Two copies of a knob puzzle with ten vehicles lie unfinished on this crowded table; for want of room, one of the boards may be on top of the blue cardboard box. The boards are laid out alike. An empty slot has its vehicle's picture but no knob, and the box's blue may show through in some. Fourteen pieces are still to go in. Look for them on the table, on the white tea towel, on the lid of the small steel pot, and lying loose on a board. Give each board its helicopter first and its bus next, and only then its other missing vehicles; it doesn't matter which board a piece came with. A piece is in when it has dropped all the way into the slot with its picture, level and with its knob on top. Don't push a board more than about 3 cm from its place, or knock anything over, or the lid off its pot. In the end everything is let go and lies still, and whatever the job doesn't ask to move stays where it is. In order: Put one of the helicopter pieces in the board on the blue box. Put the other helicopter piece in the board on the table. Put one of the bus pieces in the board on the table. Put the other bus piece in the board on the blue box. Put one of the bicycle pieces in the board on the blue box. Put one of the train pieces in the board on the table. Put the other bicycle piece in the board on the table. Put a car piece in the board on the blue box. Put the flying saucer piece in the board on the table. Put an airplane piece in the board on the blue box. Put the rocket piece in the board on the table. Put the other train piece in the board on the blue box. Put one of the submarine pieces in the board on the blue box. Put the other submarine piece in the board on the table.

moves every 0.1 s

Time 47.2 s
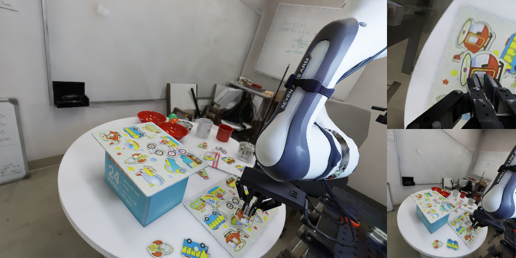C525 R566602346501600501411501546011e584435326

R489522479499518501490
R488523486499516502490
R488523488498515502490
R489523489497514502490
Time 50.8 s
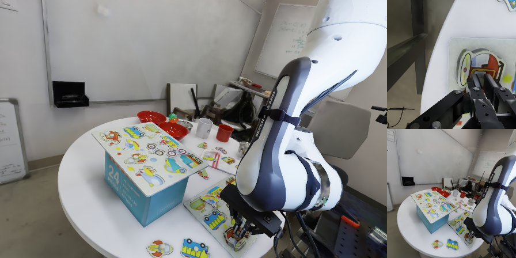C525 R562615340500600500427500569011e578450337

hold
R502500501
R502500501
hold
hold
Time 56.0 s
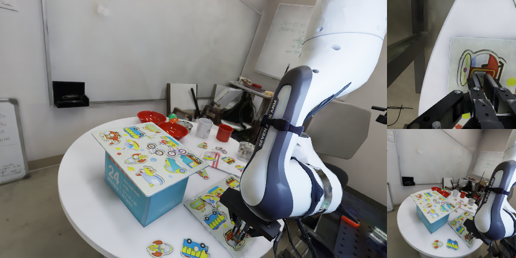C525 R563618340501600500426501567011e577452338

hold
hold
hold
R499501499500501501520
R499501499500500501520
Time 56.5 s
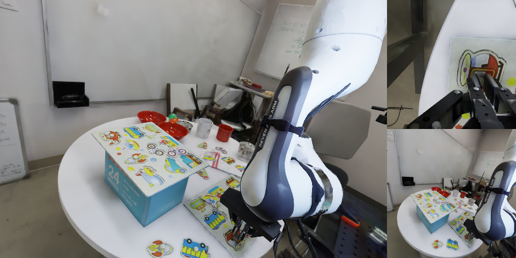C525 R563618340500600500426500567017e577453338

R499501499499500500519
R499500499499500500509
R498499499
R497498500
R497498500
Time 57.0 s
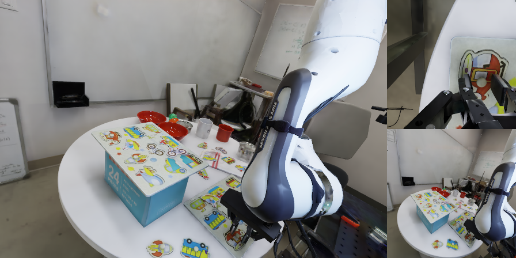C525 R563618340500600500426500568031e577454339

R498498500
R499498499
R499498499
R500498499
R500492499
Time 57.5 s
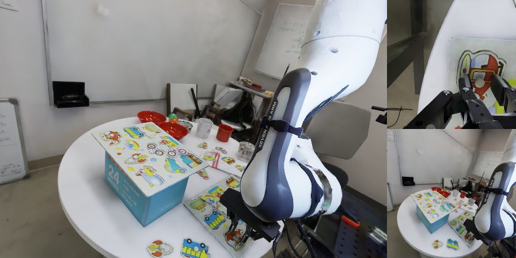C525 R563618340500600500426500568031e577453339

R500485499
R493474496500498500500
R488463493500496499500
R478463488501494499500
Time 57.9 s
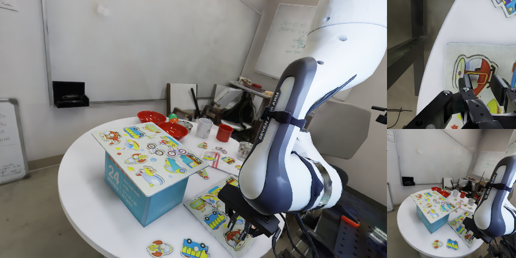C525 R559614339500600499425501567031e577448334

R470465484501493499500
R472473485501494500500
R470481485501495500500
R468487486501496499500
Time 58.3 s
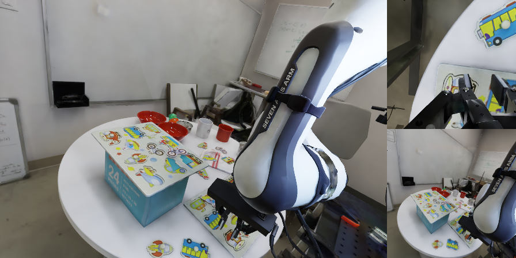C525 R549606333499600499420500560031e574440316

R473493492
R468498491501497499500
R466503489501496500500
R471506493501497499500
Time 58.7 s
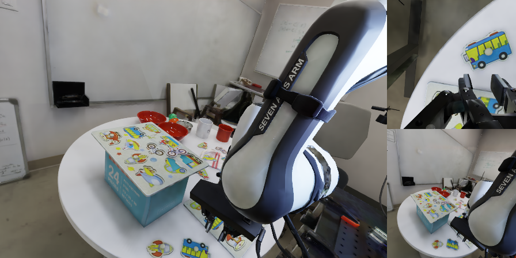C525 R538605328499600499418500557031e571440304

R478516497501497499500
R485525501501497498500
R490530504501497498500
R493531505501497498500
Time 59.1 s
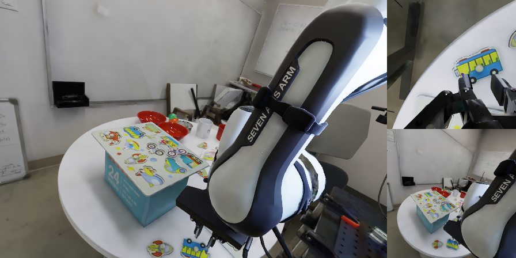C525 R533608326499600499416500554031e568443301

R495526504
R496523504
R497520505501498500500
R498518506501497500500
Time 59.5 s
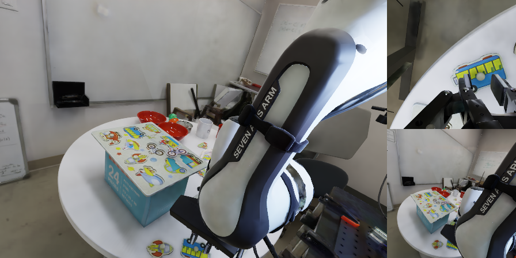C525 R532613325501600498415502553031e565447302

R499517507502497500500
R499517508502496501500
R500517508502496501500
R500516508502497501500
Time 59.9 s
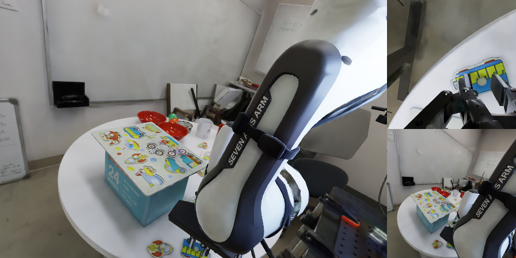C525 R532616325501600497414502551031e564450303

R500513509502498501500
R499510509503498501500
R499508508503498501500
R499507507503498501500
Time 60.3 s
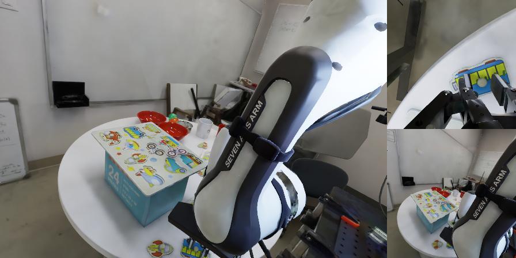C525 R532617325501600498414502551031e563451305

R500507507502498501500
R501506506
R501505505
R500503504
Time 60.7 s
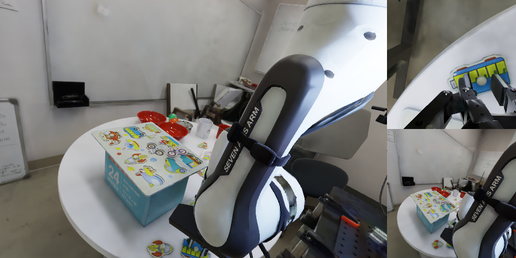C525 R532619327500600499413500549031e563453306

hold
hold
R500498498
R500498498
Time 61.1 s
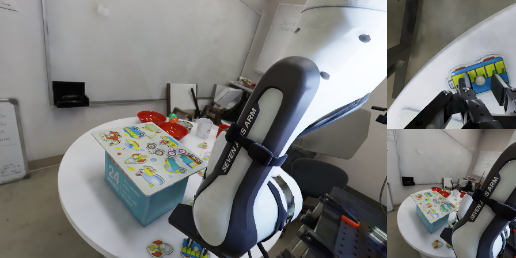C525 R532619327500600499413500549031e562453306

R501498499
R501498500
R501498500
R501498500
R501498500
R501498500
R501498500
R501498500
R501498500
R501498500
R501498500
R501498500
R501498500
R501499500500500499470
R501499500500500499470
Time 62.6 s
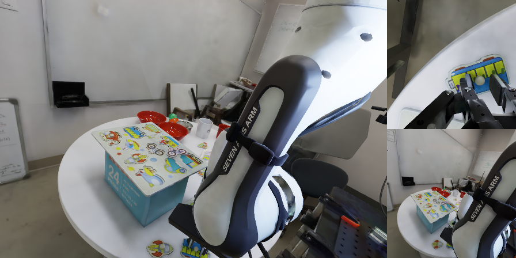C525 R532619327500600499413500549022e562453306

R501500499500500499473
R501500498500501499484
R501500498499501500490
R501500498499501500490
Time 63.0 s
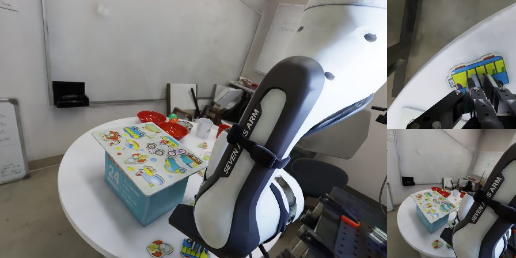C525 R532619327500600500413500549011e562453305

R500500499499501500490
hold
hold
hold
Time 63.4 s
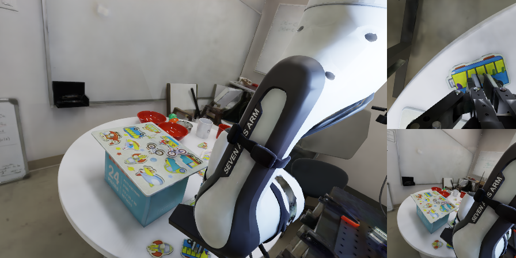C525 R532618327500600500413500549011e563452305

hold
R500494500
R500488500
R501480502500496500490
R503473505500493500490
R508473511501486500490
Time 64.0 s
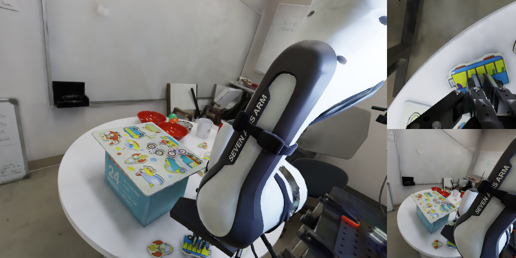C525 R532614328500600499412500548011e565449305

R512475515501481500490
R517481520501477499490
R519486523500475499490
R519491526500475499490
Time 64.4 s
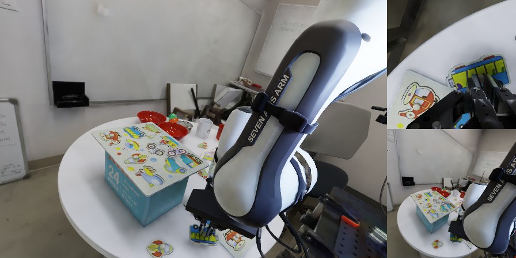C525 R536609333500600500404500529011e569443308

R518493528500474500490
R517495527500474500490
R515497526500474500490
R513498524500474501490
